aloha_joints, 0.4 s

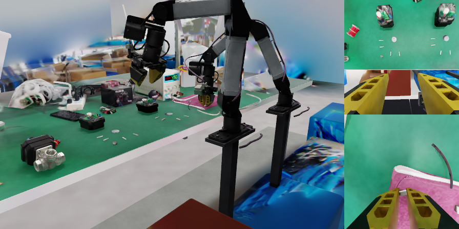R joints 26 117 76 -47 -15 -79, 315 -34 15, -9 24 -97, 97 25 -3, 12. L joints 50 87 81 -72 16 47, 233 434 209, 36 -1 -93, 1 -100 2, 57. Camera -520 1098 407, 65 -69 -30, -73 -68 0
[0.871, 1.510, 1.420, -1.248, 0.287, 0.817, 0.61, 0.446, 2.049, 1.321, -0.824, -0.257, -1.377, 0.13]

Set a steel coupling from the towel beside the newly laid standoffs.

[0.871, 1.510, 1.420, -1.248, 0.287, 0.817, 0.60, 0.423, 1.908, 1.287, -0.837, -0.250, -1.377, 0.08]
